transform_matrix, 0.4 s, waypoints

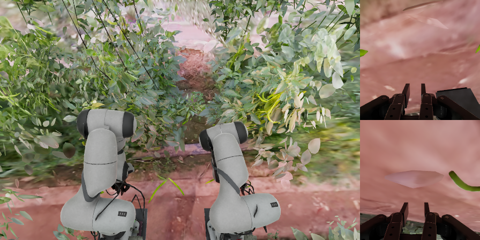R 212 -457 44, -57 -38 -73, 57 -82 -1, 31. L 210 337 145, -40 9 -91, -22 -98 0, 23. Camera -126 -11 1509, 54 -2 -84, -1 -100 2
right matrix: 0.595 0.570 -0.567 0.212 0.422 -0.822 -0.383 -0.457 -0.684 -0.011 -0.729 0.044; gripper: 0.031
left matrix: 0.891 -0.222 -0.395 0.210 -0.201 -0.975 0.093 0.337 -0.406 -0.004 -0.914 0.145; gripper: 0.023

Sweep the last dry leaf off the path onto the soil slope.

right matrix: 0.599 0.567 -0.565 0.214 0.417 -0.824 -0.384 -0.459 -0.683 -0.006 -0.730 0.021
left matrix: 0.891 -0.223 -0.395 0.210 -0.203 -0.975 0.094 0.337 -0.406 -0.004 -0.914 0.145; gripper: 0.022
